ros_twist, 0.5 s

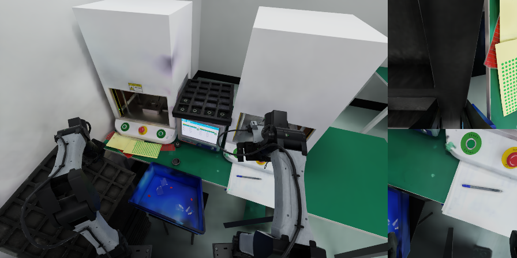R 274 -267 310, 45 3 -89, 1 -100 -3, 98. L 362 392 173, 30 8 -95, 88 -41 24, 19. Camera -93 -21 829, 70 -4 -71, -3 -100 3

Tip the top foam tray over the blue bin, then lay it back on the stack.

right_twist: {linear: {x: 0.000, y: 0.000, z: 0.000}, angular: {x: 0.00, y: 0.00, z: 0.00}}
right_gripper: {position: 0.098}
left_twist: {linear: {x: -0.027, y: 0.021, z: -0.293}, angular: {x: -0.38, y: 0.41, z: 0.03}}
left_gripper: {position: 0.000}
